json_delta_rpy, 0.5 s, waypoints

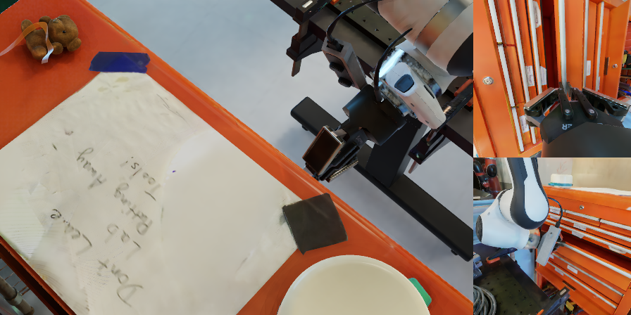R 564 85 92, 91 -5 -42, -42 3 -91, 15. Camera 871 305 874, -31 -35 -88, -75 67 0

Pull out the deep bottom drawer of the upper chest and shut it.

{"arm": {"position": {"x": 56.1, "y": 5.0, "z": 0.1}, "rotation": {"roll": -0.1, "pitch": -0.5, "yaw": 0.1}, "grip": 0.00}}
